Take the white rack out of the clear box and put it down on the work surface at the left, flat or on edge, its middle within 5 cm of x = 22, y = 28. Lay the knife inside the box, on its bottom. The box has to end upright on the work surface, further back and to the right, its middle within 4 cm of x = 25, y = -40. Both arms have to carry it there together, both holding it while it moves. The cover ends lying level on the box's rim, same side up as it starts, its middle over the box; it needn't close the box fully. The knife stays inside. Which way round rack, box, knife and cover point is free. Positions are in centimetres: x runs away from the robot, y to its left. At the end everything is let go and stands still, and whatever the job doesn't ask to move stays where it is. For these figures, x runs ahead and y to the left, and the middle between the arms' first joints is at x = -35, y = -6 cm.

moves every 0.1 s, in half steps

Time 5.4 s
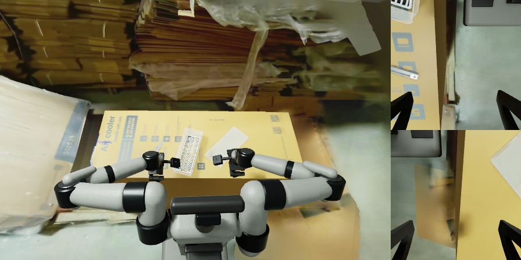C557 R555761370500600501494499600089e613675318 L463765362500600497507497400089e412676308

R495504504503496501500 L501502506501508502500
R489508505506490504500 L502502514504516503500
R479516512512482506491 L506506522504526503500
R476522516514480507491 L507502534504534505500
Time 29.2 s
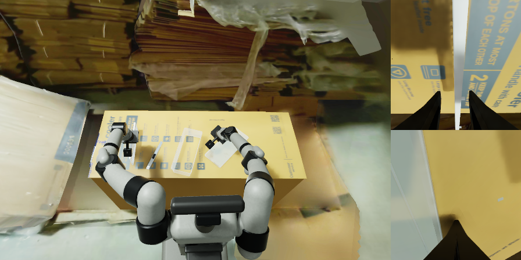C557 R544806440497595532429475566000e567709353 L419784420499595532400500495030e430694336

R536500483 L509460487495508504500
R543500484495502494500 L519472480493510503500
R550500485495502494500 L530492466486514502500
R556500482494504492500 L537502461484518503500
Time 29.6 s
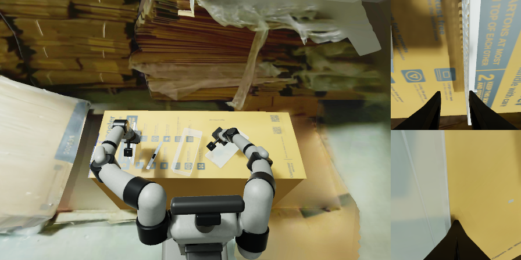C557 R545806437496595531429476566000e571709352 L423780416499596527400499502030e428690334

R559502481494504492500 L541506461484518503500
R561502480494504492500 L540508463484518503500
R562502477494504492500 L536512468486516504500
R564502476494504492500 L536516468488516503500
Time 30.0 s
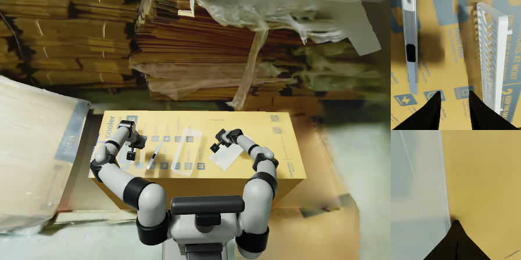C557 R551806432497596528429478567000e577707350 L432783407500599515401498515030e428689334

R562504477494504492500 L539522470487516502500
R562504477494504492500 L535524475488516503500
R563504474491504491500 L531526476490514502500
R564502472491504491500 L527528474489512501500
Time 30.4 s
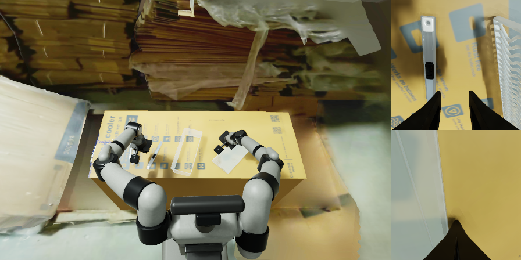C557 R556806429497597525429481568000e581706348 L438787403500600508403498524030e430690335

R563504470492504493500 L526526476491512500500
R561504471494504492500 L524528475491510500500
R558504473494502492500 L521528474492508502500
R556504473492502493500 L519524480492508502500
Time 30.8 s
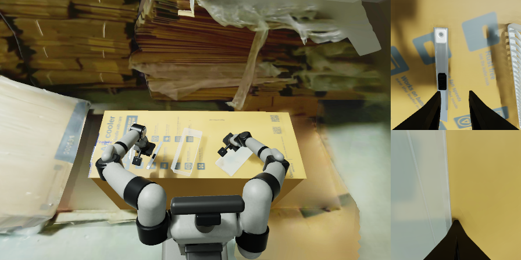C557 R562806425498598522429483568000e585704346 L442790399500600503404499529030e431692336

R548504480494502492500 L513518485494506501500
R545504479494504492500 L510514489
R543504479494504492500 L501514488
R542504480495502494500 L501512488496502502500
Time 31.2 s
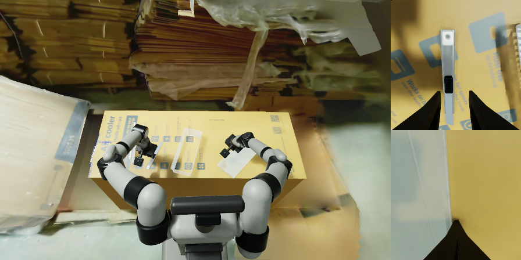C557 R565806422498598520429485569000e588703345 L443791399500600502405499531030e432693337

R541504483497502493500 L501512488
R539504484497502493500 L504512489
R537502485495504494500 L503512492
R537502485495504494500 L502512490496502500500
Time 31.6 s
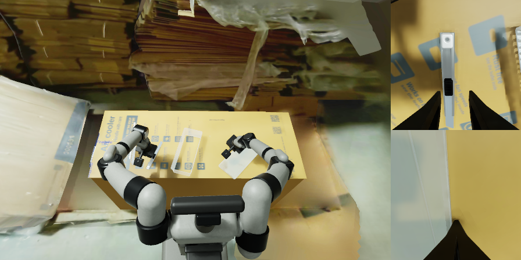C557 R566806421499598519429486569000e589702345 L443792398499600501405499531030e432693337

R537502485497502493500 L505510491
R533502486497502493500 L505510491e496514497
R531502490497502495500 L501510493e496512495
R528502493497502495500 L501510493
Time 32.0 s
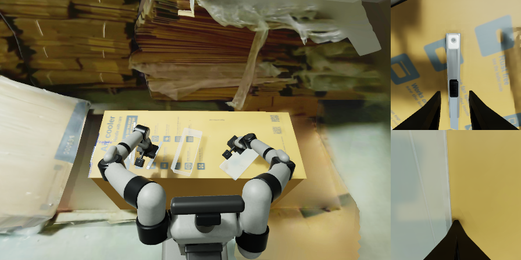C557 R567806420499598518429486569000e590702344 L445792397500600500405500532030e432695337

R528502493497502495500 L495506494
R527502492497502495500 L495506494
R527502492497502495500 L496504495
R524502495497502495500 L496504497
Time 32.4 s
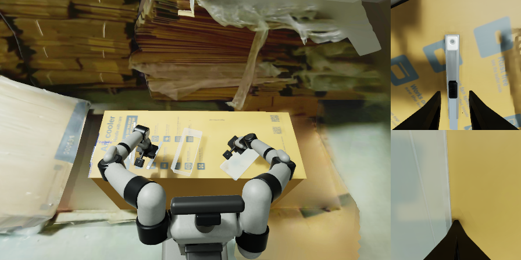C557 R568806419499598518429487569000e590702344 L445793397500600500405500532030e432695337

R521502497497502495500 L498504496
R522502496497502495500
R521502497497502495500
R519502498
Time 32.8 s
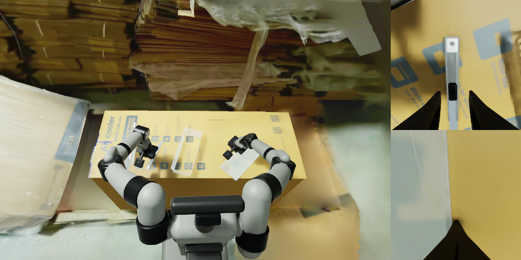C557 R568806419499598517429487569000e590702344 L444793397499600500405500532030e432695337

R519502498
R519502498
R519502498
R516502497
R516502497
R519502498
R519502498
R517502499
R517502499
R522502494 L501526502
R525500492 L503552505
R532500487 L510558502
R537502485496502495500 L521546503
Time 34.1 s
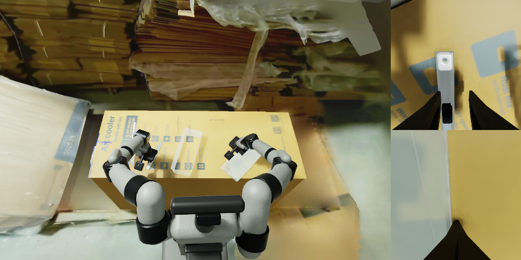C557 R571806418500599517429488569000e591701343 L443802396498600498405498532030e435700338

R536502483 L517526508
R539502479 L512516507
R543502478496502497500 L508510507
R541502478 L508506507e513496509
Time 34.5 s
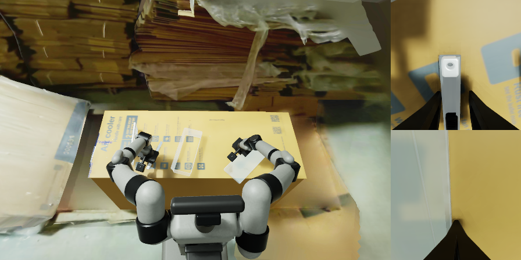C557 R575806415501599515429490570000e593700342 L444806396499600498405499532030e437703339

R500500500500500500500 L500500500500500500500
R500500500 L500500500
R496500502
R495500503
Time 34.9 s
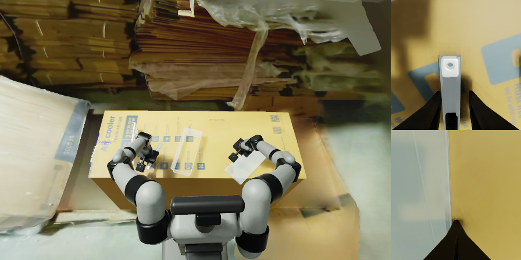C557 R576806414501599514429490570000e594700342 L444806396499600498405499532030e437702339

R493500503
R493500503
R493500503
R493500503
R493500503
R496500502 L504500503499500498500
L507500506
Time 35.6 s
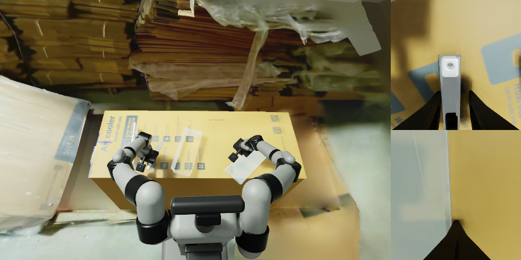C557 R576806414501599514429490570000e594700342 L444806396499600498405499532030e437702339

L509500509503500496500
L511504508
L508506507
L508506507504500498470
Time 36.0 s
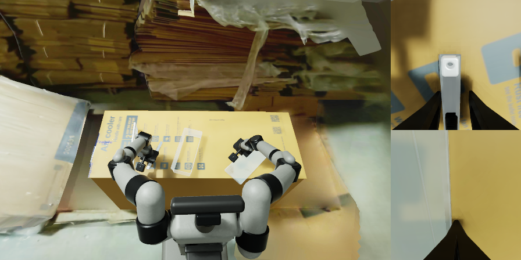C557 R576806414501599514429490570000e594700342 L444806396499600498405500532024e438702340

L510506506504500498470e509500505
L503504505502500499482e509500505
L501504506503500501482
L503504505502502499482
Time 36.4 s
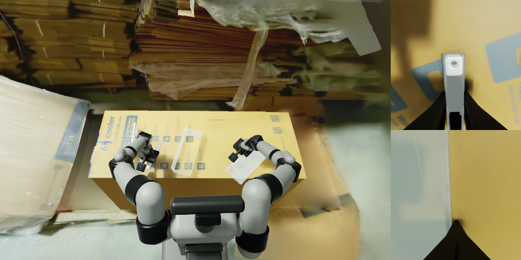C557 R576806414501599514429490570000e594700342 L445806396500600498405501532018e439701340

L503504505
L503506505
L503504505
L503506505
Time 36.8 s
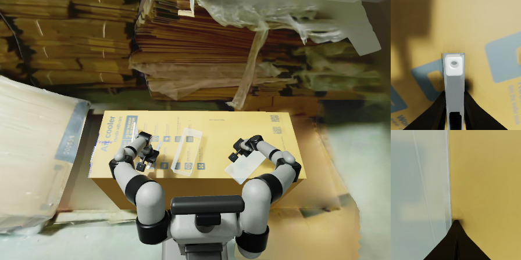C557 R576806414501599514429490570000e594700341 L445806396500600498405501533018e438701340

L503504505
L503504505
L503504505
L503506505
L503506505
L503504505
L503504505
L503506505
L503506505
L503504505
L503504505
L503506505
L503506505
L503506505
L503504505
R500500500 L503498505
R502496499 L503492505
R506498493 L517468508
R509498491 L535446508502498499490
R513498490 L546430513
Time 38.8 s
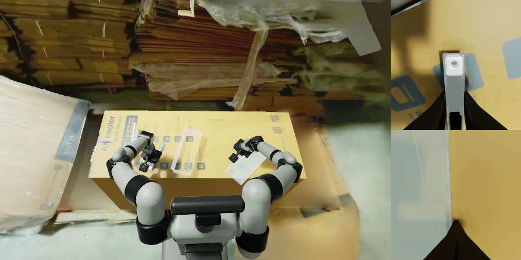C557 R576806414501599515429490570000e595699341 L449804394500600497405501532018e437700339

R515498489 L544424523504496500490
R514498491 L527444516
R514498491 L535454514
R514498491 L545452512503496501490
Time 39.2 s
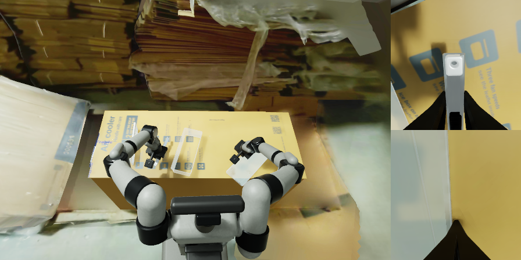C557 R578806412500599515429490569000e596699340 L458793396500600498405500530018e436694340

R515498490 L549454514
R514498493 L555458518504498498490
R514498493 L563464517
R514498493 L562470515502498499490
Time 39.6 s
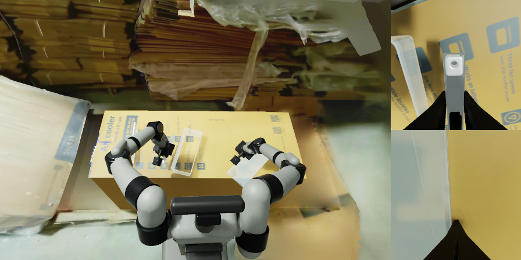C557 R579806410500599515429489569000e597698339 L469788397499600498404500528018e438691341

R512488497 L568474517
R508478498 L571478515504496498490
R508474503 L567482515
R499448521504498498500 L561490516504498498490
